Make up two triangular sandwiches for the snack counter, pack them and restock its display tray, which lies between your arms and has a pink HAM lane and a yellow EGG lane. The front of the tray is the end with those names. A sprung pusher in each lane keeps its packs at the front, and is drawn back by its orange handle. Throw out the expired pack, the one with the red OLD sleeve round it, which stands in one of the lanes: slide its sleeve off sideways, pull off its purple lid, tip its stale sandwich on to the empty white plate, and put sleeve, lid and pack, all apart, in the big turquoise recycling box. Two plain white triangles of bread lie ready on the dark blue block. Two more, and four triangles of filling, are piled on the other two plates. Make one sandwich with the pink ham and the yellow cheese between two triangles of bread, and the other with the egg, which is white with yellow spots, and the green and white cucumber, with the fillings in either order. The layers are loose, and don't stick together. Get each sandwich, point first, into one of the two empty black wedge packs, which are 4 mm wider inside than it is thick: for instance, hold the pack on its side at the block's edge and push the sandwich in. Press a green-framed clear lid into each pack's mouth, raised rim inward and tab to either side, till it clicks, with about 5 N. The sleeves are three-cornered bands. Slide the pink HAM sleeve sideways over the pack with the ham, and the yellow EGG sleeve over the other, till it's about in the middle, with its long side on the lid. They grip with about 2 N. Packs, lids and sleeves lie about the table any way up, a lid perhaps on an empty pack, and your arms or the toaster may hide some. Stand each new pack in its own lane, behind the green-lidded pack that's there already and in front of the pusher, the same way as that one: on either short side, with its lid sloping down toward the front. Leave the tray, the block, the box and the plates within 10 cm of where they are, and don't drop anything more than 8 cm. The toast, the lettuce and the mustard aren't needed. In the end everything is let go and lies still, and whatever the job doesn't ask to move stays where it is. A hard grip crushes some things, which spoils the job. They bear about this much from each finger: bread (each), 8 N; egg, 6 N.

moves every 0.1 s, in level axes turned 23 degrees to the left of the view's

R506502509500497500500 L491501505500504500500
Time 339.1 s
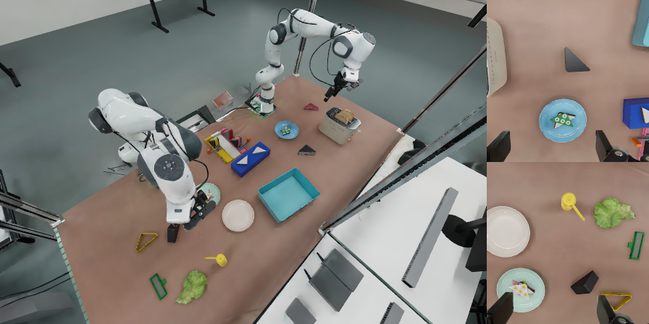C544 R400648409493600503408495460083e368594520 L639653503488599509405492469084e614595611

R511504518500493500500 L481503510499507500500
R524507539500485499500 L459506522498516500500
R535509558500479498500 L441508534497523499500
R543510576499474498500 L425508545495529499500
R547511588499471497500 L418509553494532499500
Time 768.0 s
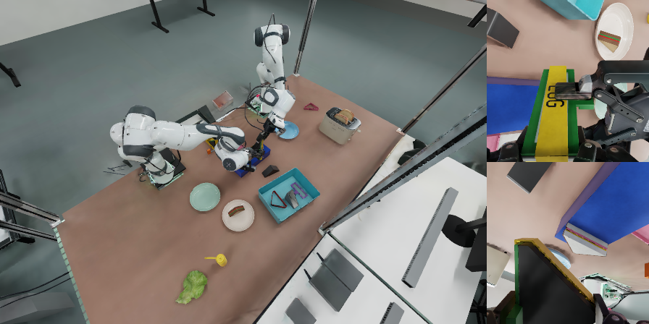C544 R518706497568556548432524569076e379607497 L519699498442580487432444452045e590597610

R499501500499500500508
R499501500499500500508
R499501499499500500506
R499501496
R498501495
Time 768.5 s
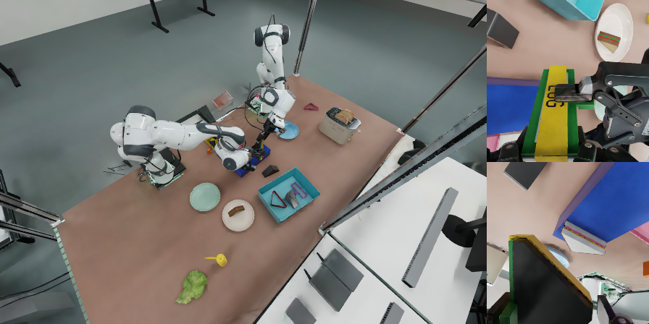C544 R518705498567556548431524568083e379607497 L519699498442581487432444452045e590597610

R498502495
R498502495
R498502495
R499502496
R499501497
R496498497
R493495495
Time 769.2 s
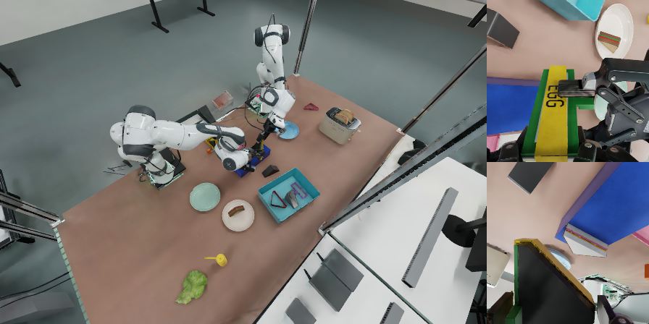C544 R518706496568557547432524569083e379606498 L519699498442581487433444452045e590597610

R483487489
R474479485
R463471482 L500499501
R455466479
R441475486499494502464 L497492504499506497490
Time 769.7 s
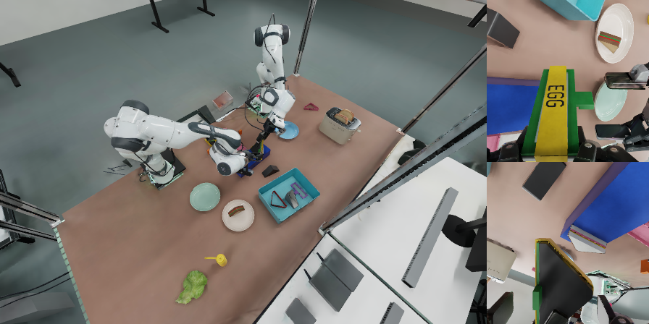C544 R509697488569555547432525570083e373601505 L519699498443581487432444453044e591597610

R430486494498490503464 L494486508498512495490
R416508512497483506465 L488473515496523490490
R408526526496478508481 L483462520494532486490
R412539540495474510500 L481456524493538483490
R421545548494472510500 L479455525492541481490
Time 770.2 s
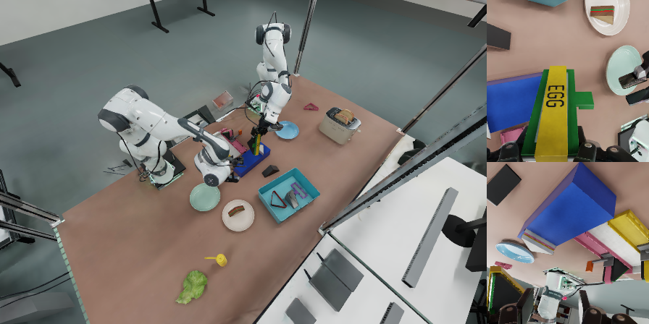C544 R478701494554558561418522552048e374594524 L515689505455589498412455483044e593596611

R436546555494470511500 L479461525492543480490
R444546559494468511500 L479467525491545479490
R455542562495467510500e493501485 L480478524491547478490
R464540566497466508500 L480487522490547477490
R474539568498466506500 L480498519490547477490
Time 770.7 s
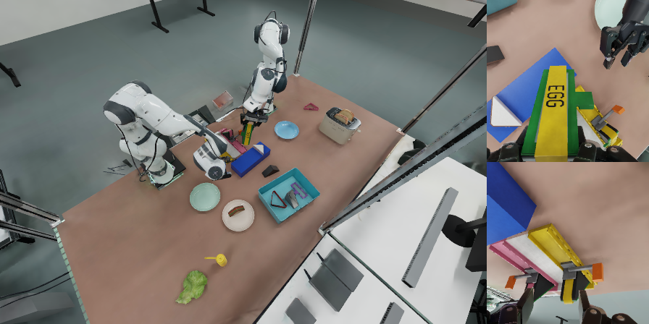C544 R457721515518571569402509517048e378594529 L509675516479598504410479537044e591596613

R485537571500467504500e481516428 L479506517490547478490
R493535574503469503500e492522422 L480510516492549484490
R495536573504470504500 L481511515495550489490
R497533562504475504500 L485510514498551495490
R500529552503480503500 L488509513500552499490
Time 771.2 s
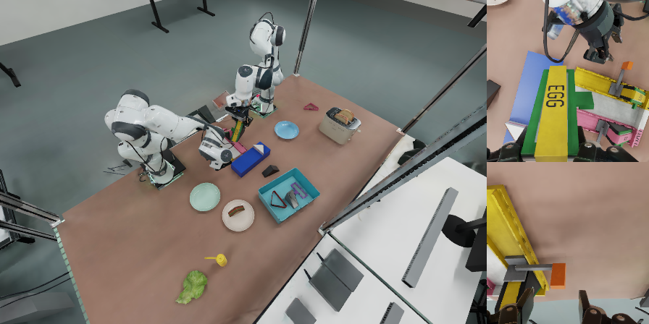C544 R450734539487573568402500481048e377598514 L501675524493600501446496584044e585597614

R503519533503487502500 L489511514501552502490
R504512518503491501500 L488514516502552503490
R505506507502495500500 L486522518504552505490
R507503501502496499500 L484529521505552506490
R508502500502497499500 L484536521506552507490
